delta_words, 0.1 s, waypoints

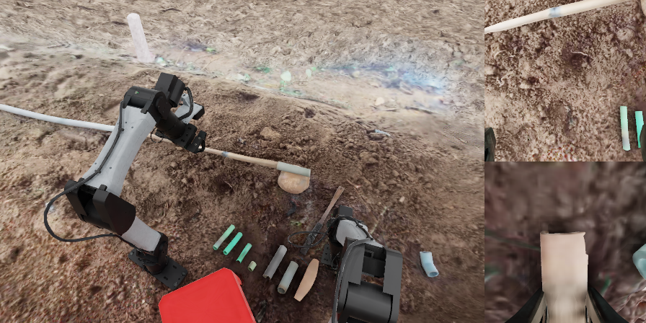R 310 875 315, 24 96 -12, 88 -27 -38, 28. L -162 584 598, 23 89 39, 86 1 -51, 98. Camera 1254, 0 75 66, 100 0 0

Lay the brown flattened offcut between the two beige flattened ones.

R right 1 up 2 tipright 1 close 7 L right 0 tipaway 0 open 1
